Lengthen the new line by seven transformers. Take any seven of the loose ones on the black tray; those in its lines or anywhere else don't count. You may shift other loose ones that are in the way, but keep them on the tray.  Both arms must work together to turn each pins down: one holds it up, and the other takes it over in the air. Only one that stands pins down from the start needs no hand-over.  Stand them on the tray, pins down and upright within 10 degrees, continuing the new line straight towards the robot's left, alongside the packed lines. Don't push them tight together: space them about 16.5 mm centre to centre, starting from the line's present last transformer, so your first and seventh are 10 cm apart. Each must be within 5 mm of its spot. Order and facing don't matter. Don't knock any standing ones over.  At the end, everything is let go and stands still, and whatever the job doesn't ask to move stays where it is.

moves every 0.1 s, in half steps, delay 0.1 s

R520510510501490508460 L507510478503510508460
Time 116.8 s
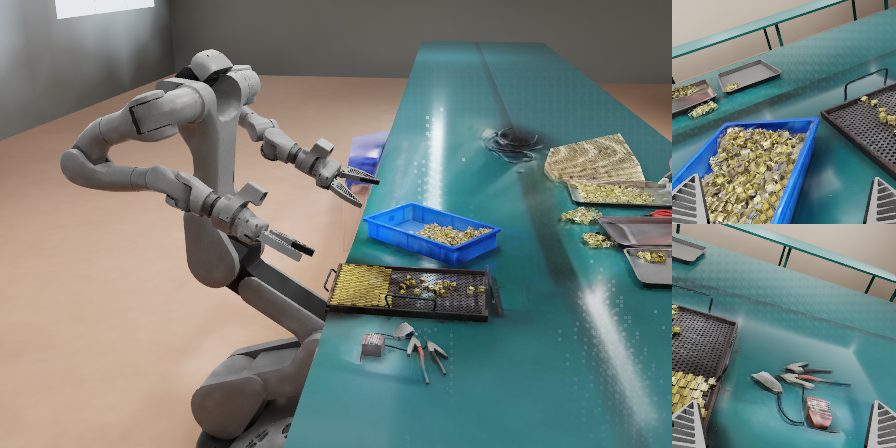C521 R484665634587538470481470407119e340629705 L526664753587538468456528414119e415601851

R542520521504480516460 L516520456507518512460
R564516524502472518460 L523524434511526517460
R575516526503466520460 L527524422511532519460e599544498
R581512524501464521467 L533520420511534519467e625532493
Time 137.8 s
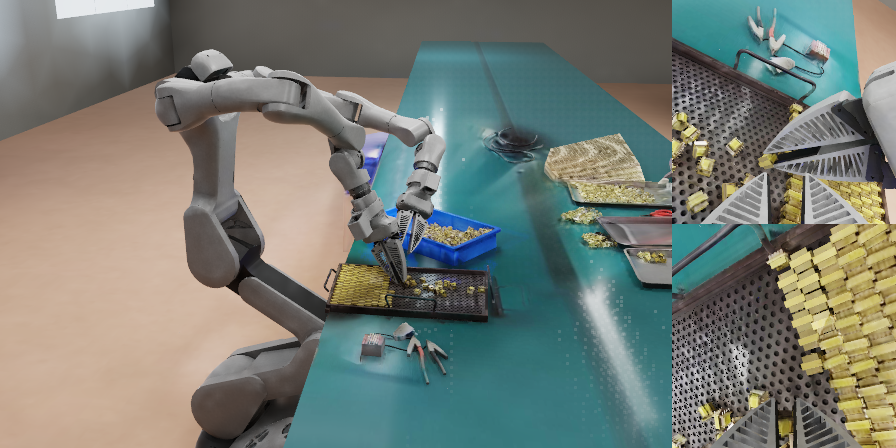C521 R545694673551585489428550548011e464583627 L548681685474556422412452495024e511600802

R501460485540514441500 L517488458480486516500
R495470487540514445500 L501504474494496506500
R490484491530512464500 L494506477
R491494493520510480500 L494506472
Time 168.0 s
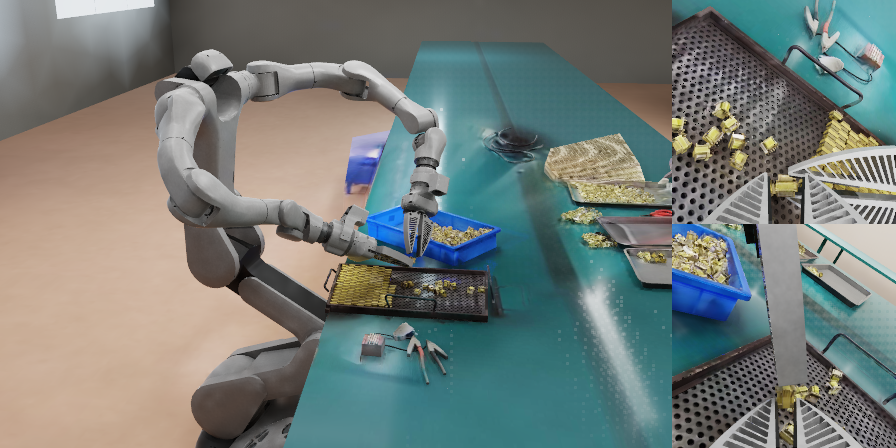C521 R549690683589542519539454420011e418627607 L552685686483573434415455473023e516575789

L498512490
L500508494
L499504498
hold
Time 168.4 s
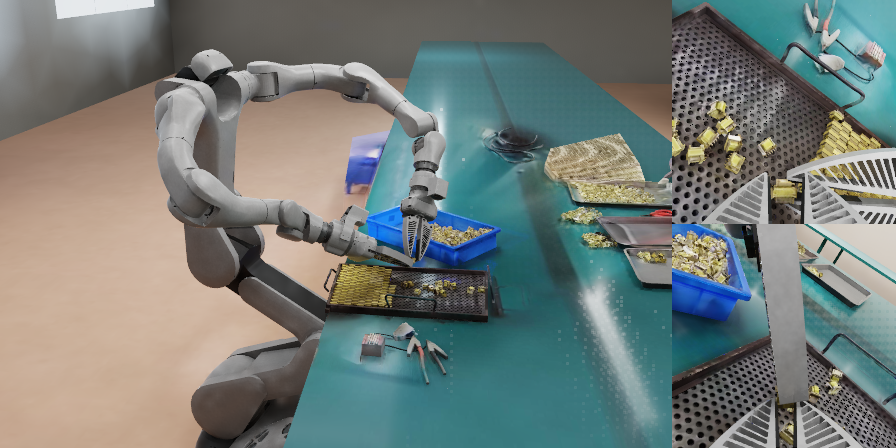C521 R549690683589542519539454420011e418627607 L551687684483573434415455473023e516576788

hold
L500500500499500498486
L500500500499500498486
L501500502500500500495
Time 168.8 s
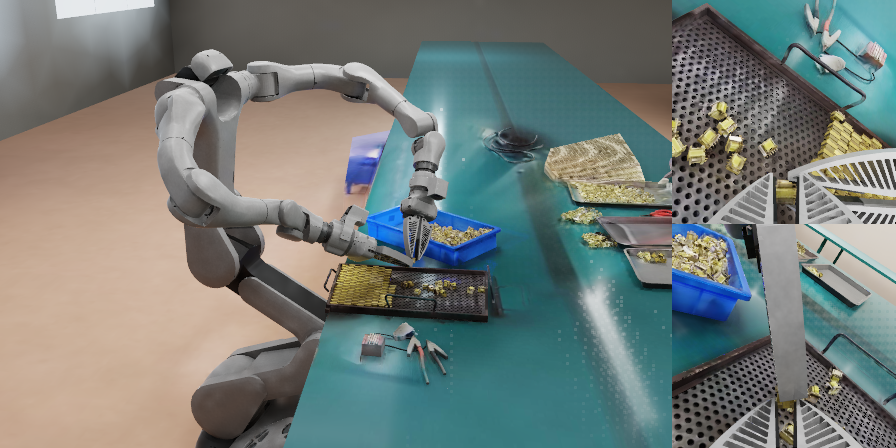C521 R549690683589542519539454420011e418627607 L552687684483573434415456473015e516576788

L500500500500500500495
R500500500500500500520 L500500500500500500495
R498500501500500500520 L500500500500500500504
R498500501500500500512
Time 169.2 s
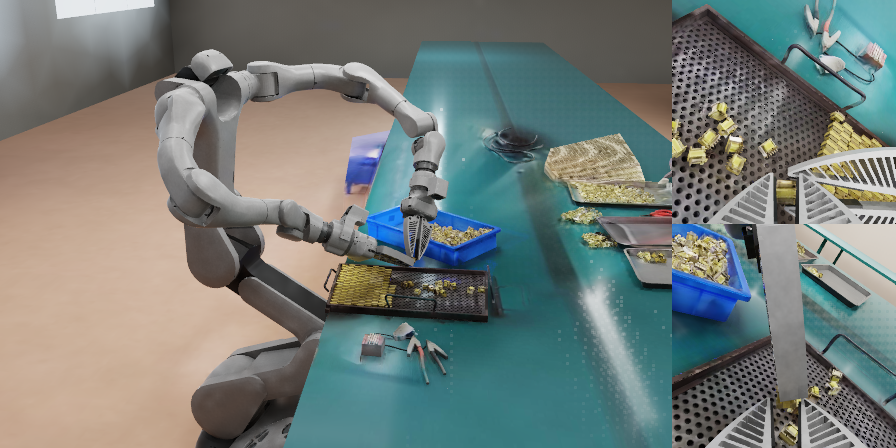C521 R550690683589542519539454420023e418627607 L552687684483573434415456473015e516576788

hold
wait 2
R493498498 L501498502
R489496498 L501498504
R479492495 L501494508502502499500
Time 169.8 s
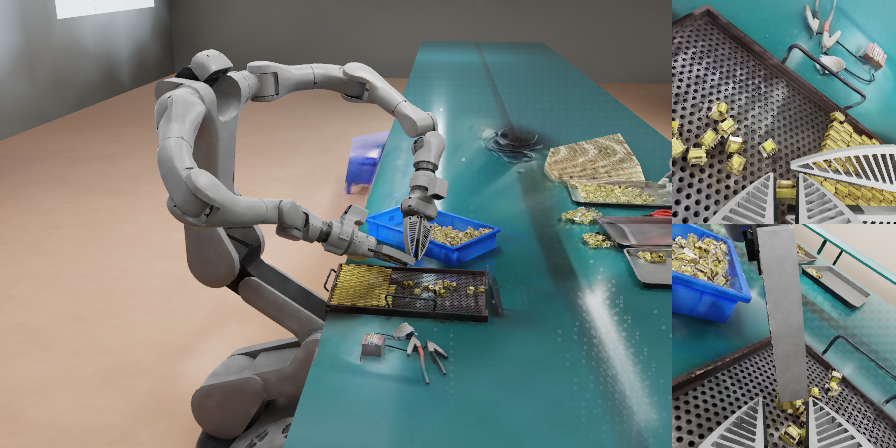C521 R549690683589542519539454420029e417626607 L552687684483573434415455473015e516576788

R469492492 L500490511504504499500
R448488485 L491500503517520488500
R431484480 L479514495531536480500
R422486477 L468520477539548473500
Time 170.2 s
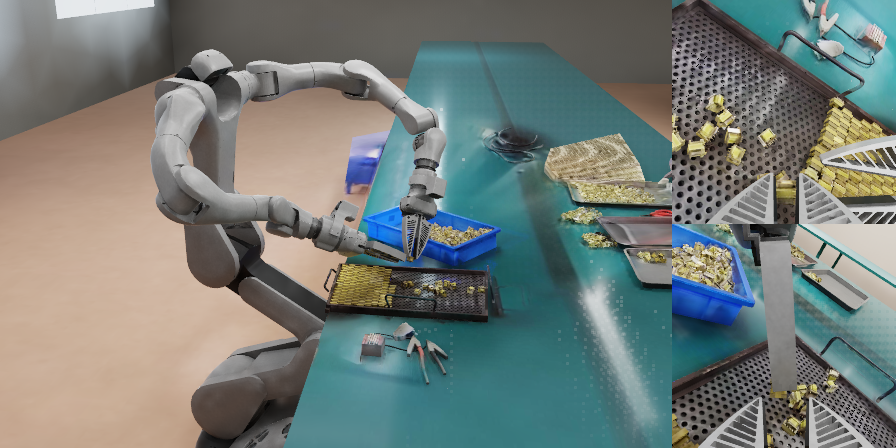C521 R541686682589541520539455420029e411623605 L550687686481579441411461477015e516573783

R418488474 L466530470546554469500e490470359
R428490477 L463534467545554471500
R438490482 L461538469542548474500
R464498489 L475530479527534482500
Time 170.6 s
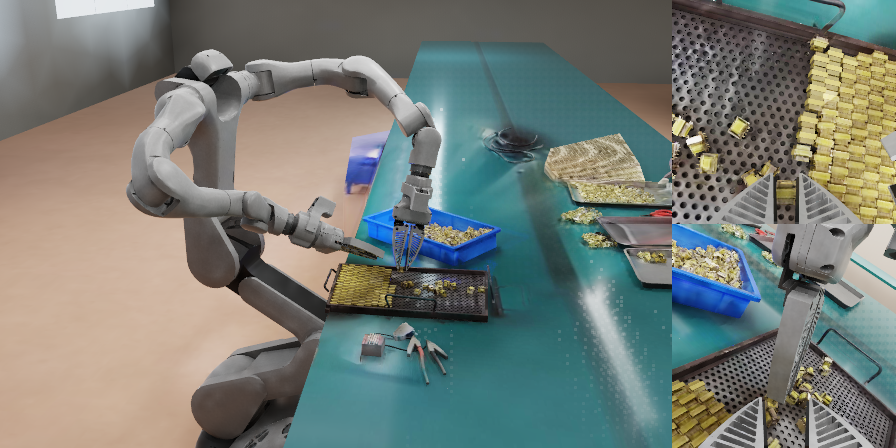C521 R527682678589541519539454420029e398617602 L543694681483595475402483503015e514569759

R486504497 L488518483515520488500
R496504501 L501508496506508494500
R496504501
R496504501 L506502504
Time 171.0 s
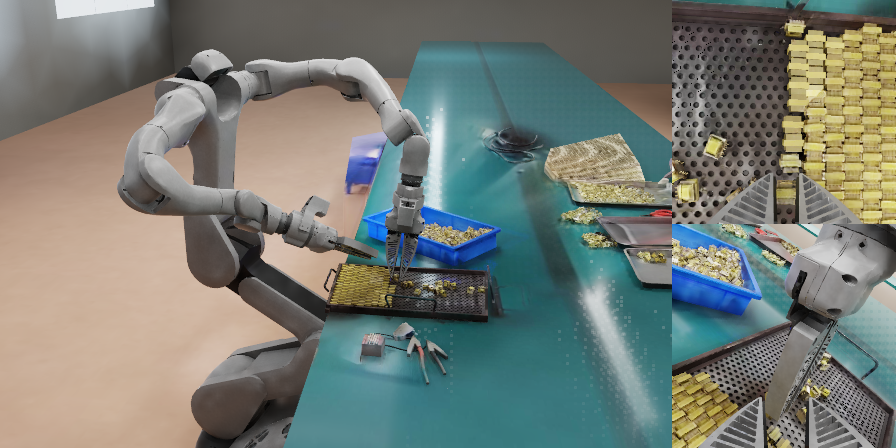C521 R524682677589542519539454420029e394616602 L540697678487598487402489514015e510569746

R496504501 L506502504
R496502501 L506500504
R498502501 L503500503
hold
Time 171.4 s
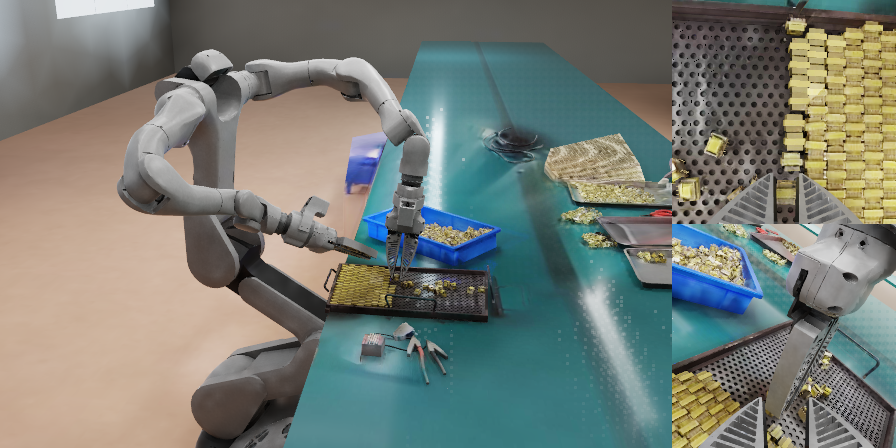C521 R524682677589542519539454420029e394615602 L540698679487598487402489514015e510569746

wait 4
L502502499
L500506500
L499512498
L497516499
L494516496
L492516495
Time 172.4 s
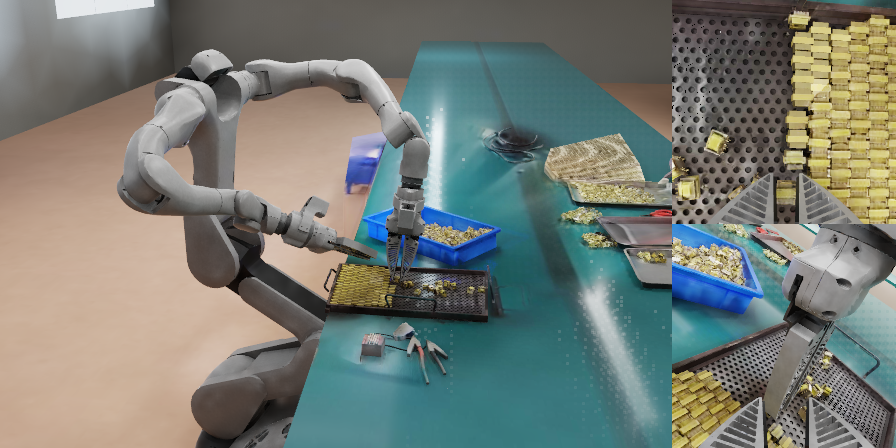C521 R524682677589542519539454420029e394615602 L540700679487598487402489514015e510570745

L487512492
L484506491
L482504492
L485502493
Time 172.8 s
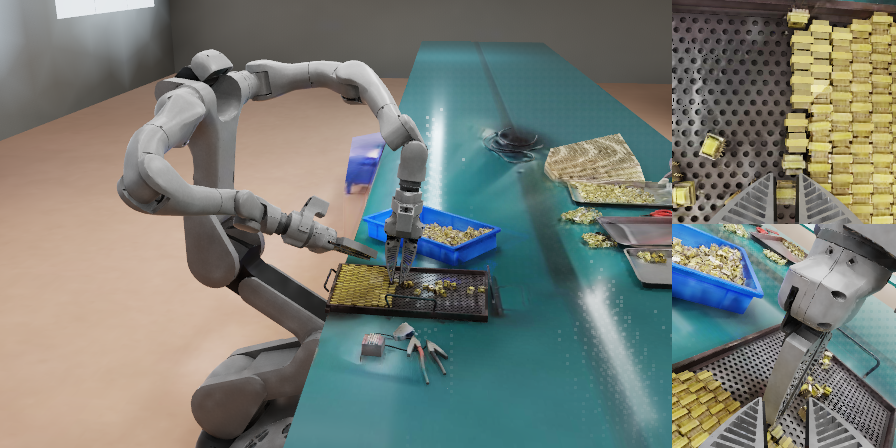C521 R524682677589542519539454420029e394615602 L540701679488599487402490514015e510571745

L487502494
L489502493
L490502495
L492500495
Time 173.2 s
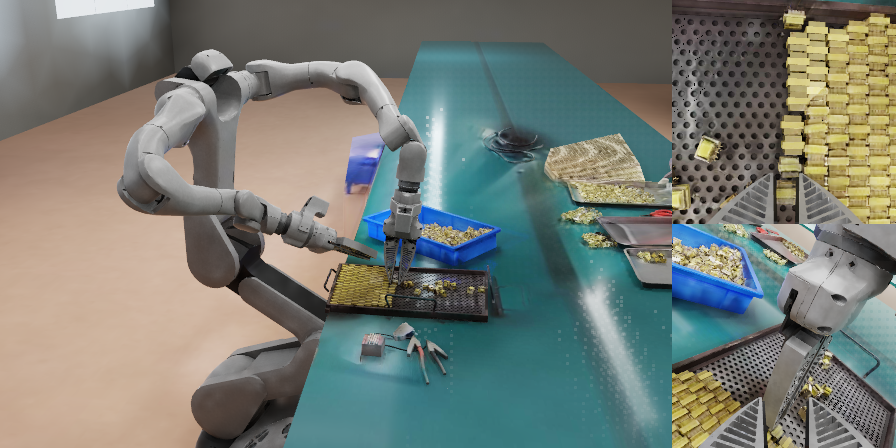C521 R524682677589542519539454420029e394615602 L539701678488598487402490514015e510571745

L495500498
L497500497
hold
hold
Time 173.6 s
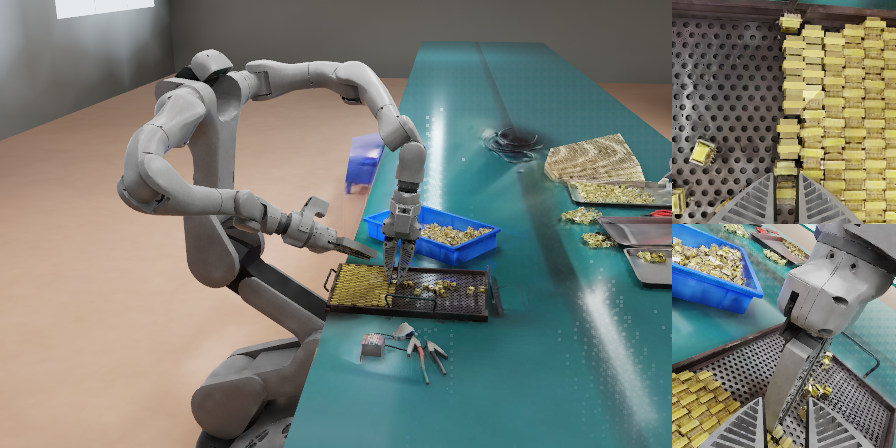C521 R524682677589542519539454420029e394615602 L538702678487598487402489514015e510571745

hold
L498500507
L498500513
L502498510
L504498505
hold
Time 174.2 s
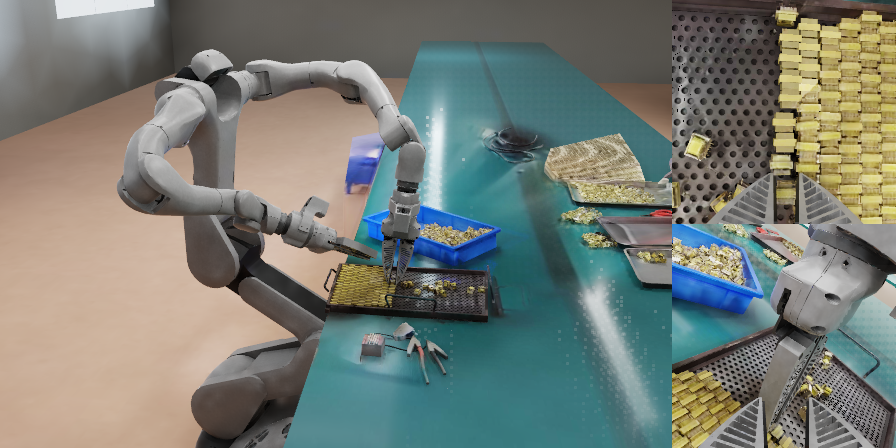C521 R524682677589542519539454420029e394615602 L538702679487598487402489514015e511570748

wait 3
L503498501490500502500
L503498501480498503500
L503496501474496503500
L501498504472496504500
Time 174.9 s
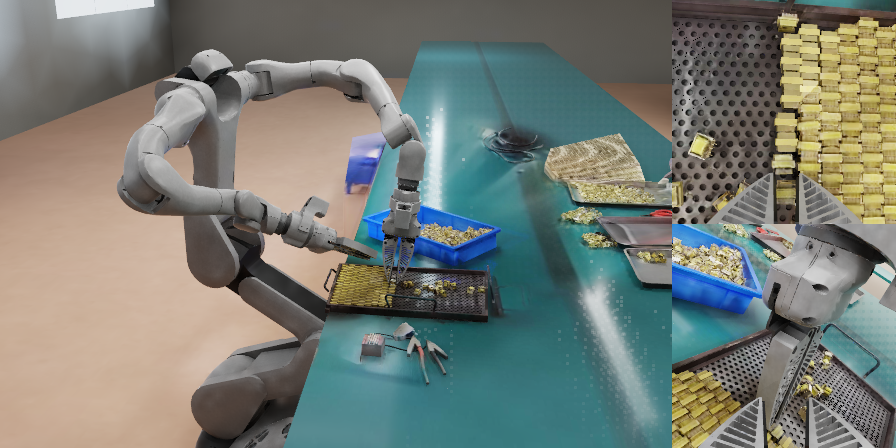C521 R524682677589542519539454420029e394615602 L538701679487597478402490515015e513570754

L499500504484498504500
hold
hold
hold
